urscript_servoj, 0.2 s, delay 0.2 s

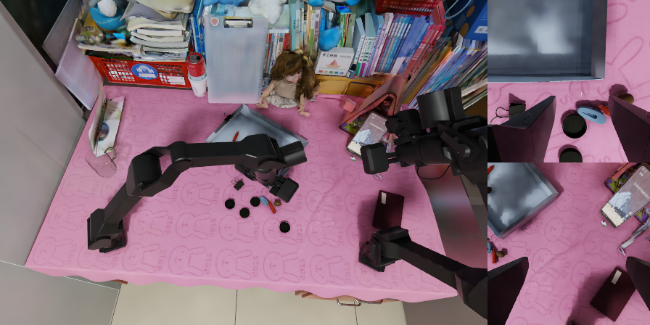R joints -47 56 78 -82 0 0, 183 -322 282, 47 16 -87, 31 -95 -1, 86. L joints -3 131 112 -61 -7 -36, 189 -64 69, 18 -12 -98, -54 -84 1, 45. Camera -183 -1 830, 50 1 -87, 6 -100 2
servoj([-0.8218, 0.9687, 1.3559, -1.4389, -0.0052, 0.0082]) # right
rq_move(0) # right
servoj([-0.0500, 2.2783, 1.9506, -1.0610, -0.1242, -0.6297]) # left
rq_move(123) # left

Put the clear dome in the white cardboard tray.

servoj([-0.0501, 2.2899, 1.8748, -0.9745, -0.1224, -0.6300]) # left
